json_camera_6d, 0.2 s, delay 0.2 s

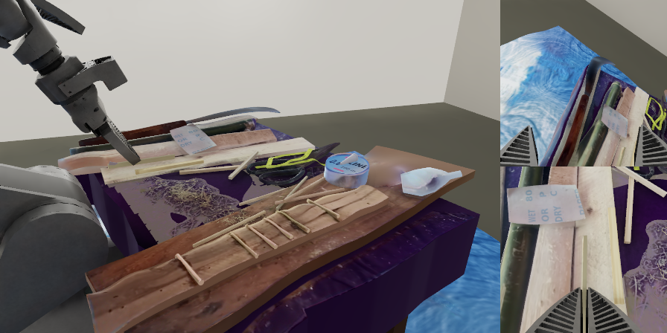R -251 -20 861, 42 67 61, 40 47 -79, 5. L -401 -278 872, 65 42 64, 73 -11 -67, 119. Camera 348, 0 -92 -40
{"right": {"position": [-0.251, -0.020, 0.861], "rotation": [0.815, -0.575, 0.074, 0.399, 0.465, -0.790], "gripper": 0.005}, "left": {"position": [-0.401, -0.278, 0.872], "rotation": [0.215, -0.900, 0.379, 0.732, -0.108, -0.672], "gripper": 0.119}}

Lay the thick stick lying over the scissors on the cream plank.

{"right": {"position": [-0.252, -0.019, 0.861], "rotation": [0.813, -0.577, 0.080, 0.406, 0.464, -0.787], "gripper": 0.020}, "left": {"position": [-0.401, -0.278, 0.872], "rotation": [0.215, -0.900, 0.379, 0.732, -0.108, -0.672], "gripper": 0.119}}
